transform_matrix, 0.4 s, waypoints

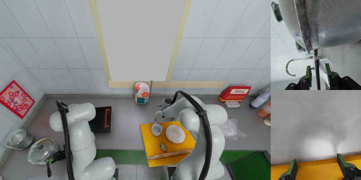R 473 -221 15, 0 0 -100, 8 -100 0, 87. L 122 699 82, -55 83 -3, 4 -1 -100, 35. Camera -128 63 1135, 68 -2 -73, -2 -100 0
right matrix: 0.997 0.075 -0.002 0.473 0.075 -0.997 -0.001 -0.221 -0.003 0.001 -1.000 0.015; gripper: 0.087
left matrix: 0.833 0.038 -0.552 0.122 0.553 -0.010 0.833 0.699 0.026 -0.999 -0.029 0.082; gripper: 0.035

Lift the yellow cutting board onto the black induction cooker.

right matrix: 0.997 0.079 -0.003 0.479 0.079 -0.997 0.025 -0.239 -0.001 -0.025 -1.000 0.068
left matrix: 0.877 0.140 -0.460 0.175 0.480 -0.333 0.812 0.636 -0.039 -0.933 -0.359 0.106; gripper: 0.036
